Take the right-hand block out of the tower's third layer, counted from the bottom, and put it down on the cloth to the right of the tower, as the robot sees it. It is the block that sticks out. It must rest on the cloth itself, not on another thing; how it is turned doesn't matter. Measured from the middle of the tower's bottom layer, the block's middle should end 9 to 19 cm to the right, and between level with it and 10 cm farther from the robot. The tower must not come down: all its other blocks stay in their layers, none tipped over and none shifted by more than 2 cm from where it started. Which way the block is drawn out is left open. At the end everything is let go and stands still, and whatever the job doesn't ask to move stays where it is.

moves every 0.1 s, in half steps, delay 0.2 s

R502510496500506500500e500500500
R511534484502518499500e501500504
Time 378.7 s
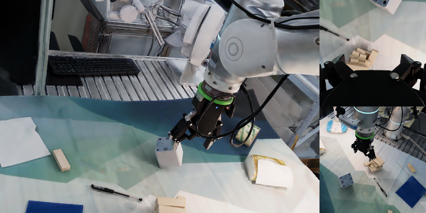C535 R569655424499600499406499466094e614505324

R521566466500532497500e502502506
R532592440498540497500e503502510
R533598426498542497500e504502512
R531586425496534498500e506502508
R522560440496520498500e505502506
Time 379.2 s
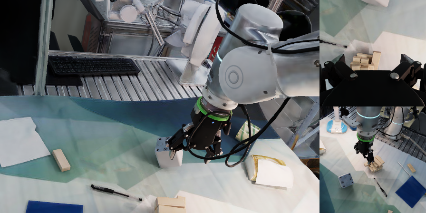C535 R572668419499600502400499497094e614505325

R514530466496508498500e502500503
R503510488
hold
hold
hold
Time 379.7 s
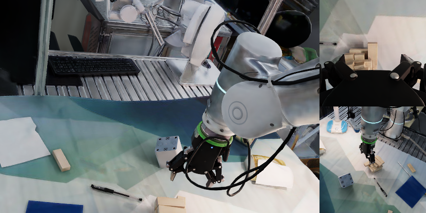C535 R575675412500600500400500506094e615506326

hold
R499512498500500500460
R499522498500500500460
R502532496500498500460
R505536494499498498468
R507538492499500498484
R505528494499500498492
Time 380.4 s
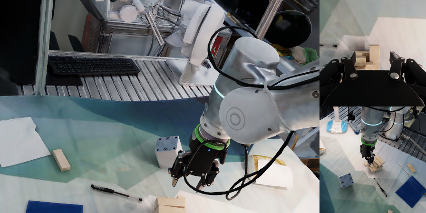C535 R574680412499600501400499505050e613507330

R507528492
R505528496
R505528496
R506528495
R505528496
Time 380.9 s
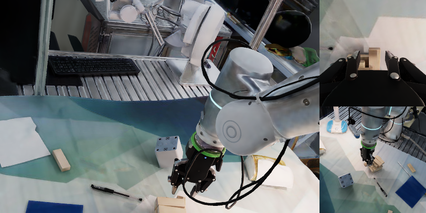C535 R574686412500600501400499505046e611508335

R505522496
R506518495
R503510498499500498460
R503504498500500500460
R503502500500500500460
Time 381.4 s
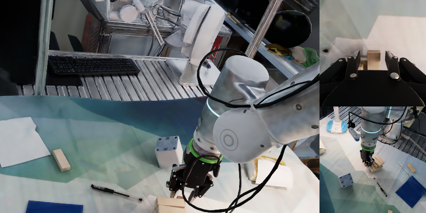C535 R575690412500600500400500505045e609509338

R503500500500500500471
R503500500500502500476
R503500500500502500476
R503500500500500500476
hold
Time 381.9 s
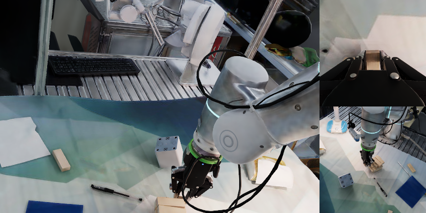C535 R575690412500600500400500505024e609509339

hold
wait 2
R502498499500500497490
R502496499499500493490
R499496498498498491490
R497496502500498490490
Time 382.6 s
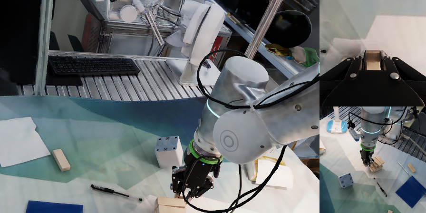C535 R576690411503600499400503506024e609509339

R499496506501500492490
R505496504501500492490
R514498502500500490490
R517498502499498493490
R508498504
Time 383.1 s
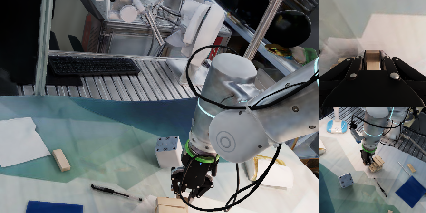C535 R578689411510599499401510506024e608509338

R511498504
R515496503
R518498501
R516498501500502497490
R513496500
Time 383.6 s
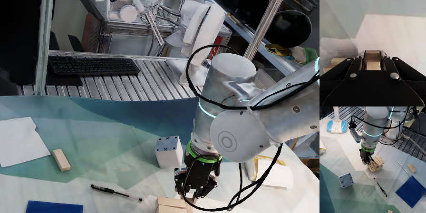C535 R581689411511599499401511505024e608509338

R511494501501500502490
R510494503
R512496499
R507496499
R507494499
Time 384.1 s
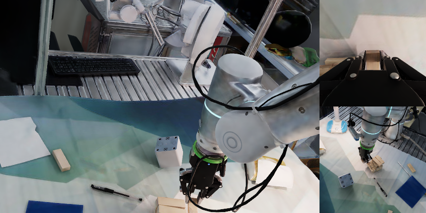C535 R584688411511599499401511505024e610508336

R507496502501500502490e515498496
R513488500501500504490e523496487
R519482498499500508490
R512486499501502507490
R504492505
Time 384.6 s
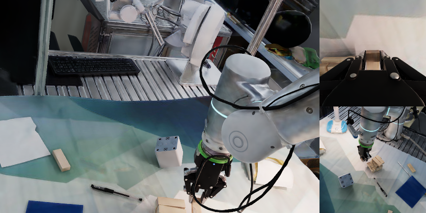C535 R587686411507600499400507505024e612508334

R496498501
R496498498
hold
hold
hold
hold
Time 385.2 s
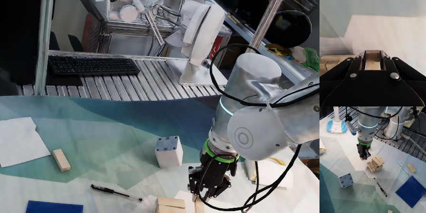C535 R587685411507600500400507506024e614507333

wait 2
R503500513
R506502523
R509502531500500503490
R511502534
R513504536500502503490
R510506535
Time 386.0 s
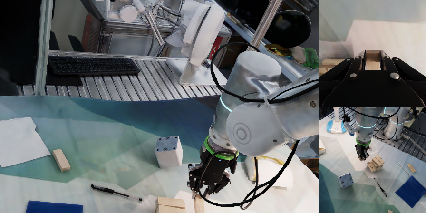C535 R588686415505600500400505505024e613508335

R511506534500502503490
R508504524
R508508524
R507514525501502502490
R508518529501502504490
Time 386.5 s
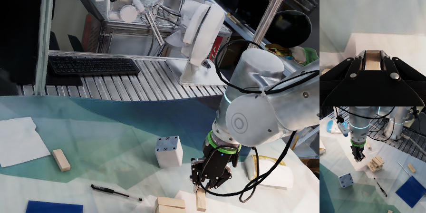C535 R590687421504600499400504505024e613510340

R512518529
R510512520
R505516516
R504524515501500502490
R507530515500500503490
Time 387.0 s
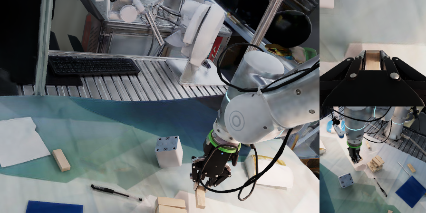C535 R590691426501600500400501506024e612512346

R509524508
R508522507
R503522508
R504520505
R504514502
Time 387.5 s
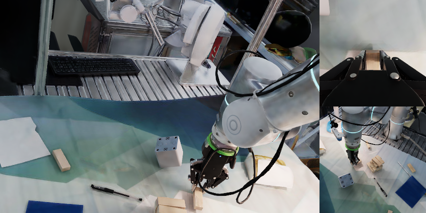C535 R591695428500600500400500506024e611514351

R501506502500500500516
R501502504500500500516
R501502504500500500516
R501502502500500500510
hold
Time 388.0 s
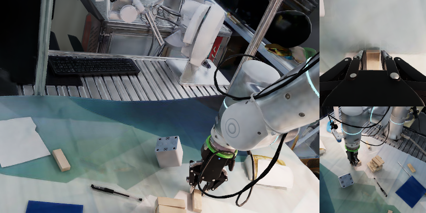C535 R591697428500600500400500506040e611515352

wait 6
R500486500
R500472500
R497442502
R495420506
R497402502
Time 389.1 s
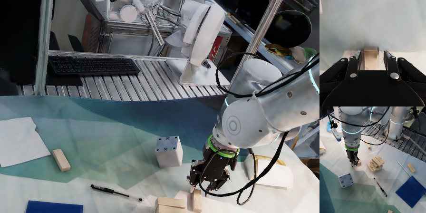C535 R593694426501600498400501506040e612513348

R499394496
R504406482506498501540
R507418477506498501540
R506454478503500500540
R503480490501500502540
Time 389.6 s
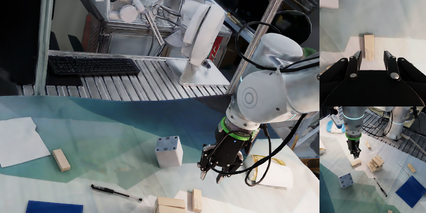C535 R594673423500600499400500505053e617507331

R499496496500500500529
R502500496500500500516
hold
hold
hold
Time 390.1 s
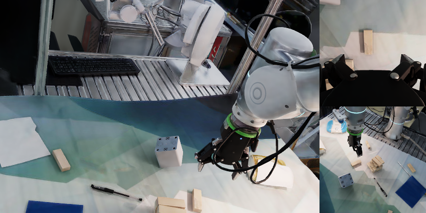C535 R595671421500600500400500505094e618506325

hold
hold
hold
hold
hold
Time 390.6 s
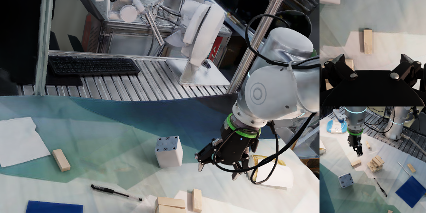C535 R595671421500600500400500505094e618506325

hold
hold
hold
hold
hold
